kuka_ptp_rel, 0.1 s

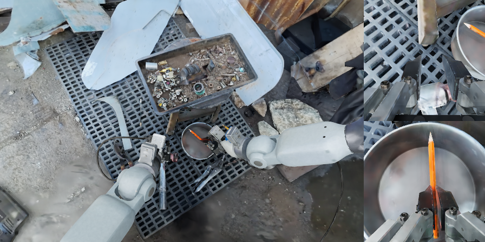R joints 6 66 -110 82 90 7 15, 427 -32 31, 36 45 -82, 77 -64 -1, 6. L joints 71 -51 4 -101 -48 25 -16, 406 127 93, 59 -32 -74, -30 -94 16, 25. Camera 160 192 1006, 34 -14 -93, -5 -99 13

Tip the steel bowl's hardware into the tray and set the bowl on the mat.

R: PTP_REL {A1 -0.18, A2 0.08, A3 0.01, A4 -0.28, A5 -0.01, A6 0.05, A7 -0.09}
R: GRIP(0.0)
L: PTP_REL {A1 0.00, A2 0.00, A3 0.00, A4 -0.01, A5 -0.06, A6 0.00, A7 0.00}
L: GRIP(25.7)
